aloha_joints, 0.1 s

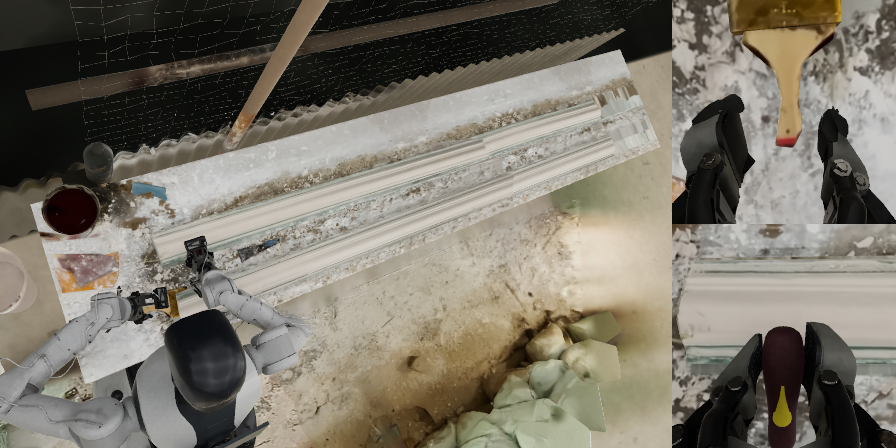R joints -87 -56 62 -132 -80 42 67, 394 -184 84, 74 0 -67, 0 -100 0, 29. L joints 39 -47 -21 -119 35 -33 -60, 257 22 68, -10 -52 -85, -98 18 1, 50. Camera 210 155 1956, 5 -43 -90, -36 -85 39
[0.689, -0.817, -0.374, -2.074, 0.609, -0.583, -1.045, 0.41, -1.515, -0.976, 1.074, -2.305, -1.397, 0.736, 1.164, 0.24]

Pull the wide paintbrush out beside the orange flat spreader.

[0.655, -0.869, -0.317, -2.074, 0.618, -0.524, -1.190, 0.42, -1.515, -0.976, 1.074, -2.305, -1.397, 0.736, 1.164, 0.00]
